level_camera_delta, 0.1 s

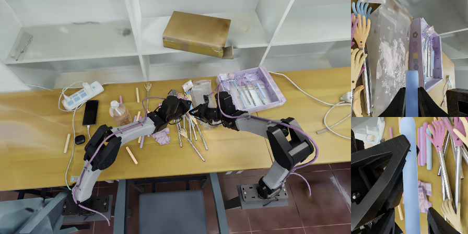R 67 831 461, -83 48 29, 51 86 4, 31. L 49 830 520, 62 43 66, 50 -86 9, 11. Camera 974, -2 88 47, 100 2 0

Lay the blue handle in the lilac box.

R500499502500500501501 L500500500500500500489
